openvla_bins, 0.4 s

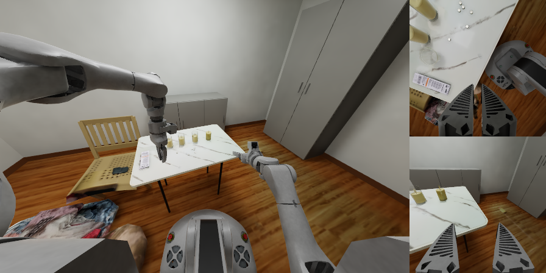R 264 112 796, 2 -4 100, 100 -1 -2, 119. L -242 130 658, -8 87 48, 71 39 -59, 21. Base. Camera 601, 0 -84 -55

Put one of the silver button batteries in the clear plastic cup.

128 128 128 128 128 128 253 128 128 128 128 128 128 46 144 126 122
